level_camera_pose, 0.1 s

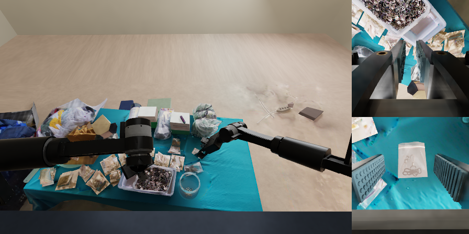R 141 856 495, -36 91 22, 52 0 85, 62. L -155 658 298, -22 91 36, -83 2 -55, 14. Base. Camera 908, 0 75 66, 100 -1 0
R535714374464591522552500585062 L461664325478591536417502445014 B500500500

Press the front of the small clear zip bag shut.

R536711374464591523552500585064 L461664325478591536417502445016
